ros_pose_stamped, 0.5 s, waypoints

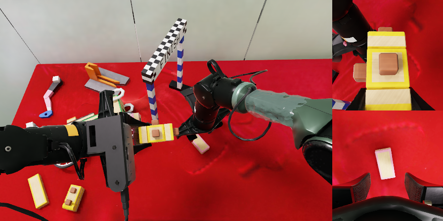R 313 -81 71, 1 4 -100, -43 90 3, 55. L 207 55 288, 34 -69 -64, -92 -9 -39, 31. Camera 13 -3 693, 52 3 -85, -1 -100 -4
right_pose: {position: {x: 0.3135, y: -0.0809, z: 0.0705}, orientation: {x: -0.222, y: 0.975, z: 0.018, w: 0.011}}
right_gripper: {position: 0.0549}
left_pose: {position: {x: 0.2069, y: 0.0547, z: 0.2876}, orientation: {x: 0.616, y: -0.663, z: 0.406, w: 0.123}}
left_gripper: {position: 0.0310}

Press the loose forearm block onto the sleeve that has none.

right_pose: {position: {x: 0.3157, y: -0.0833, z: 0.0443}, orientation: {x: -0.298, y: 0.954, z: -0.009, w: -0.002}}
right_gripper: {position: 0.0553}
left_gripper: {position: 0.0000}
